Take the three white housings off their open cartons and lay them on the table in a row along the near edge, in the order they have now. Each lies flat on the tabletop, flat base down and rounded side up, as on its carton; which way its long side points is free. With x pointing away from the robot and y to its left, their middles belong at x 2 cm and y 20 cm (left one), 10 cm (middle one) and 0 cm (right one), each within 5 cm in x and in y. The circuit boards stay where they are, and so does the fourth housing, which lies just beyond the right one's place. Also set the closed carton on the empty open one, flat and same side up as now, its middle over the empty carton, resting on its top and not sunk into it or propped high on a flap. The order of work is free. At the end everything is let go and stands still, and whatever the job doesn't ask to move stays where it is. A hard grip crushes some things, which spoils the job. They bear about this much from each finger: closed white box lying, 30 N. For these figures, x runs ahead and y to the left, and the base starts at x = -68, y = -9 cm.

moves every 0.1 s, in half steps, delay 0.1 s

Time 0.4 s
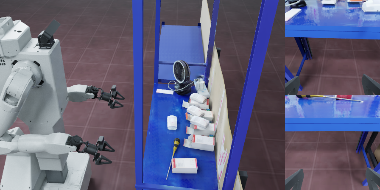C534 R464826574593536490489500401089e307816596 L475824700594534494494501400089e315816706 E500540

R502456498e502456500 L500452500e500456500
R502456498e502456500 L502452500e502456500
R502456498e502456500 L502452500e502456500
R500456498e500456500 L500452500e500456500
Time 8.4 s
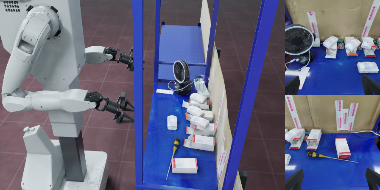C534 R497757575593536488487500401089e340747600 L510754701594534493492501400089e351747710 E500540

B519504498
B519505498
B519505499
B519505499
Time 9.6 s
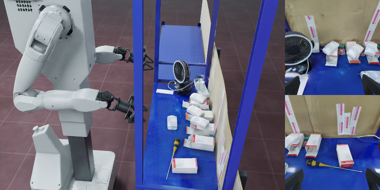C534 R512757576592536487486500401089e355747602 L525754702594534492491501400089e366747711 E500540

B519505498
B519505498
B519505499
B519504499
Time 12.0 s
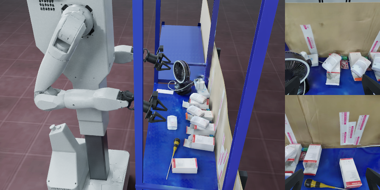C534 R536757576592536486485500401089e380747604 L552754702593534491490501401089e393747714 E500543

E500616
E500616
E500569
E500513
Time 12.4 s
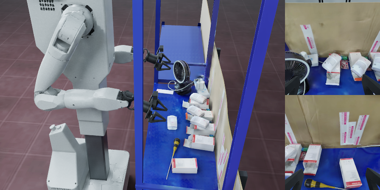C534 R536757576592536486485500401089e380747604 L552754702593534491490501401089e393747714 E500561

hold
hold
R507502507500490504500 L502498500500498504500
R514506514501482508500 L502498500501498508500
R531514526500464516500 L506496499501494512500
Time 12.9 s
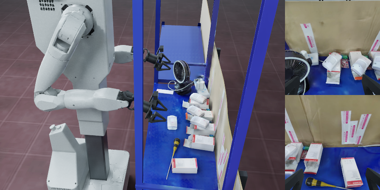C534 R537758578592539492491501400089e382747599 L552755702592537491490501400089e394747713 E500564

R543520537498450520500 L510494499500492518500
R553522542495438525500e581506335 L512494497499490524500e544516483
R559524541491432527500e605494316 L516492498499488528500e556518481
R562530549487424530500e631480301 L518490496500488530500
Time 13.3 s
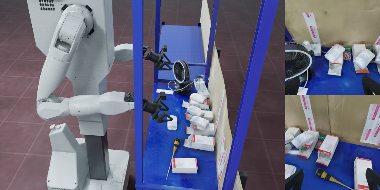C534 R544762585584550519521501402089e391749580 L553756702585553498497501400089e401750711 E500564

R569534552484418534500e662462289 L518492498500488532500
R554524532485436526500e633464331 L515488494496492517500
R558528531481430528500e661446328 L525514493501504526500e612486730
R564530533475422529500e689430332 L536538500507510539500e654468756
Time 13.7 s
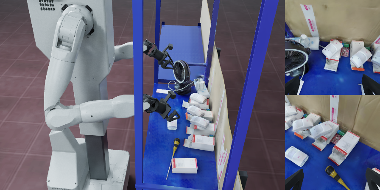C534 R551767594568561541551501414089e407746559 L556753700579561501503497400089e412752717 E500564

R571534538469414530500e715416345 L552558484507524543500e682452758
R578540543464404533500e744406366 L570572476509534543500e706434753
R586546544457394531500e769394389 L578586483513542545500e719416748
R594550545449384532500e794386414 L587600486516548546500e732398736
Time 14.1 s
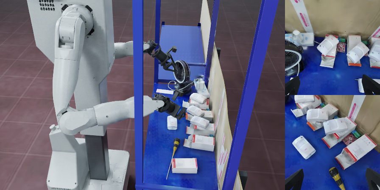C534 R556770601552568552570501428089e423742548 L560757695574567493496495400089e422751734 E500564

R596550541447382529500e793384439 L596610495520552546500e742382723
R590550529445386527500e781386454 L584594514519542540500e715382698
R592550525441384525500e783382474 L592598527521544540500e719372677
R588546512440390523500e766386488 L579580541520534532500e686376653
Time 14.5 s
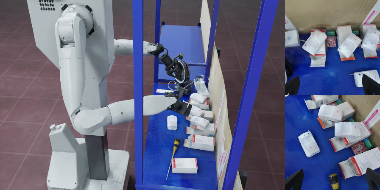C534 R562774611534574559587500451089e442738543 L567767687562576482477496403089e443744753 E500564

R594548511434384520500e769384510 L589582550520536532500e685372633
R589542501437394516500e748390519 L575560557517526524500e652382611
R595542507433386514500e753388544 L584564558517530524500e654382588
R587534504437398512500e725396547 L569546556514522518500e623396572
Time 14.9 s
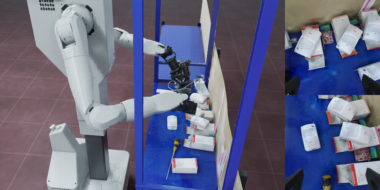C534 R567779614519580557596498471089e456733543 L573775686551583477464497407089e459735764 E500564

R596536515432388506500e731396577 L580552559516526518500e628396557
R608538523428378501500e734392603 L588556560516532518500e632396541
R616538530427370493500e729392628 L596562565518536518500e638394526
R624538540424364487500e721392649 L603568572519540520500e643394513
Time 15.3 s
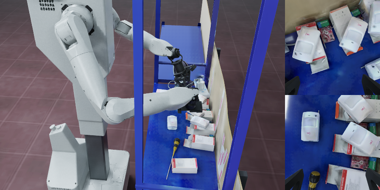C534 R574785619500589546600496507089e476727550 L580783688540588474451497413089e475724770 E500564

R631536547425360479500e705394663 L606572576519540520500e639398499
R635532552426358473500e686398673 L607578582520538518500e637404488
R634538556432362468500e660408676 L599578583518532516500e621416481
R630542559439368465500e632420676 L588576580518528512500e606430477
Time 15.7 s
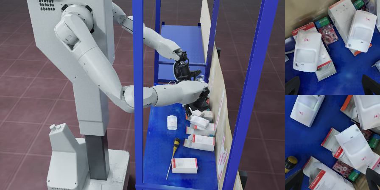C534 R583793624493596526588494547089e492720562 L586791690532591473441497420089e486718771 E500564

R605542550454398473500e595442652 L575562574515520508500e584442480
R575544537468428482500e563462625 L562546563513512505500e564454482
R545526525481458490500e536476584 L547520541508506501500e543468487
R516508516492484497500e515488541 L532496518
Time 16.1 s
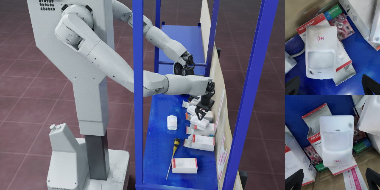C534 R597801630499600502555499583089e505714580 L593803700524594477433499425089e496711769 E500564

R503498508 L516484500
R501498494 L504494498
R501498494
R502498496
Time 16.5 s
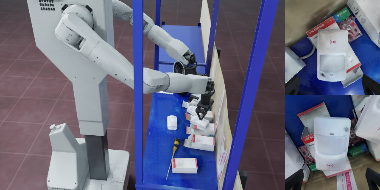C534 R598802632500600500552500586089e507713585 L597801701526594477433500425089e498709768 E500564

hold
hold
R500496502
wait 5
R498502500500502502491 L500504500500502500500
R494508497500504502491 L502510498498504500500
R492510497 L506510497
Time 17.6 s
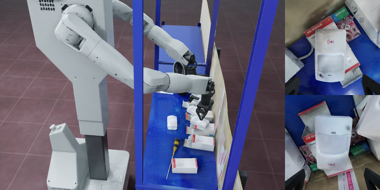C534 R598803631500600500553501585080e507713584 L596803700525594476432499427089e499709767 E500564

R492510497500504500500 L510506499
R490512499500506500500 L510506499500502500500e517484494
R490514499 L510506497e519482494
R492514497 L516500498
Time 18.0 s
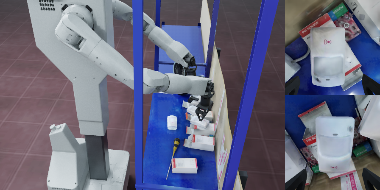C534 R597804631500600499555501584080e506714584 L596807700523594476431499428089e500709766 E500564

R494514499500502500500 L518498496
R496512498 L512502497500502498500
R496516498 L506508497
R496516500 L506510499
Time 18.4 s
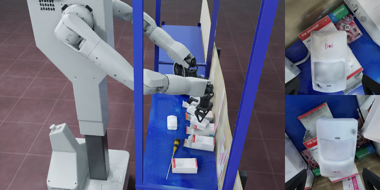C534 R597806630500600500556500583080e506715585 L598808699524594476430499428089e502709765 E500564

R496516502500502502500 L506508499
R497514508 L506508497e513490494
R497514510 L504512498e513488492
R497512510 L510504499
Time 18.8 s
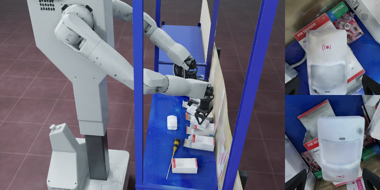C534 R597810630499600500557501582080e506715587 L596812699522594476430498429089e503709763 E500564

R497514506 L518498498
R497516504 L514504496
R495514505 L508508497
R495514507 L506508497
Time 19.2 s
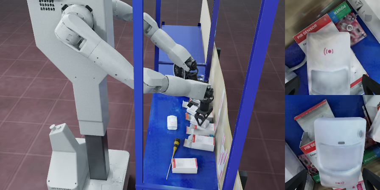C534 R597812629499600499557501582080e506715589 L599813698524594476430499428089e504709761 E500564

R497516506 L504510498
R497514506 L504510500
R495508509502498500460 L504504500500500500460
R497502508502498500460 L502500500500500500460e508488499
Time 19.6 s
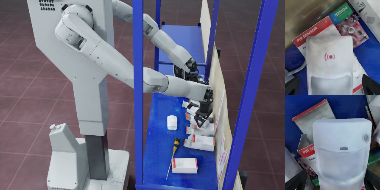C534 R597815629499600500557501582072e506716591 L600814698524594476430499428082e505710760 E500564

R497502504500500500460 L502498502500500500460e508488501
R497500504500500500460 L504496502498498500460
R497500504500498500460 L508492501498498498460
R496502502500500500460 L502496502500500498460
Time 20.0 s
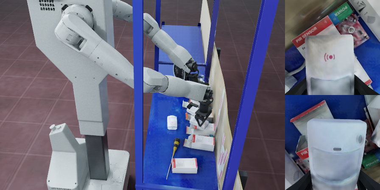C534 R597815630500600500557500582060e505716591 L600814698524594476430500429060e506709759 E500564

hold
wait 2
R498484500 L500482500
R498466500 L500466500
R496432500 L481448490500496500490
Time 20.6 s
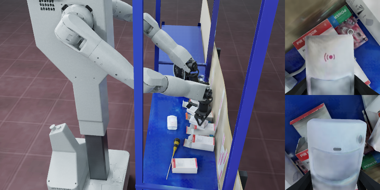C534 R595814632499600500556500583060e505716589 L600813697524594475429499429060e506708760 E500564

R499406490498498500490 L468436486500492500490
R463428496500490498490 L428458468498490502490
R465466496500490496490 L441490479500494502490
R426492507500486500490 L410520471500492504490
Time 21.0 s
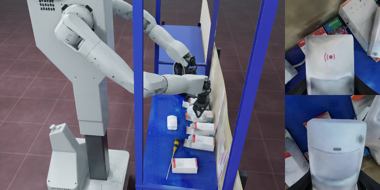C534 R591799634501600501552498585060e502716576 L594800691528593475434500425060e500707768 E500564

R389516511496480502490 L382530492502484504490e446514537
R370520528500474502490 L353522487497484506490e432508551
R374524521500474500490 L358518511500482504490
R379522517500476500490e444530452 L369518530502480502490
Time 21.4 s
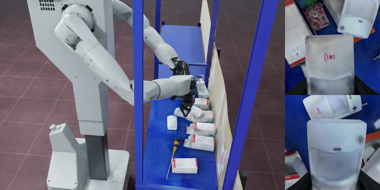C534 R566804639500600500537500593060e494721565 L570806689530593480444500417060e490710775 E500564

R381520518500476500490e447528460 L367518530500482502490
R376524523500476502490 L365518530498482504490
R380522524498476502490 L373516529500482502490
R392516523500478500490 L383514530500484502490
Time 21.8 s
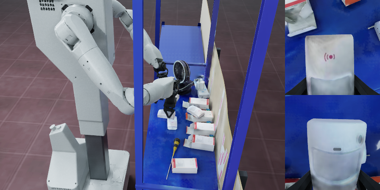C534 R544809644499600500522500598060e485725558 L549809694532593484455500411060e478710783 E500564

R423508515500484498490 L412510523500488502490
R450504506500490498490 L438506518500492502490e460496519
R484498500 L471500512e475500509
R505494495 L488498503
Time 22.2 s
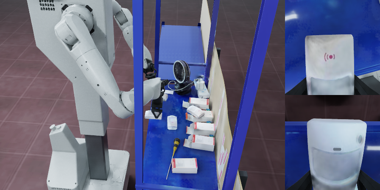C534 R528813648499600499511501599060e480728556 L532812698531594486462499407060e468709788 E500564

R510492497 L498498502
R510492497 L502496502
R508494497 L502496502
R506496497 L502496502
